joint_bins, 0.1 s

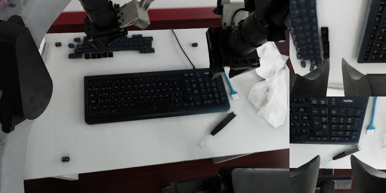R joints -8 85 70 -62 -2 -8, 270 -268 135, 24 0 -97, 0 -100 0, 52. L joints -25 137 130 -77 13 63, 423 19 85, -1 -25 -97, -100 -1 1, 21. Camera 45 -1 558, 40 -14 -91, -16 -98 8

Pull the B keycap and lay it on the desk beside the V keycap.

128 128 128 128 129 128 152 128 128 128 128 128 127 57
